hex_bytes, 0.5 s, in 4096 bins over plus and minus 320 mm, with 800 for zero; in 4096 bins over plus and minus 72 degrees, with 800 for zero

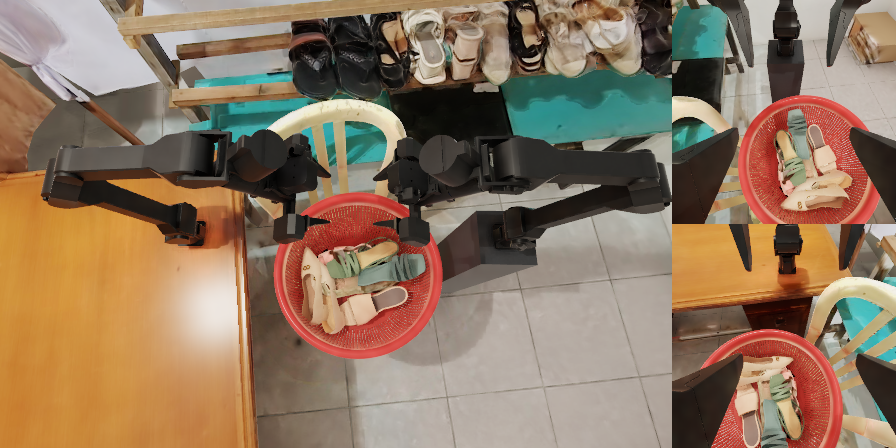R 72 658 230, -74 67 1, 2 1 100, 86. L -31 645 231, 76 65 -2, -2 0 -100, 86. Camera 921, -1 96 27, 100 1 0

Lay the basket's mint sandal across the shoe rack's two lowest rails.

45E750AA581F5127BF013800800800800800800000
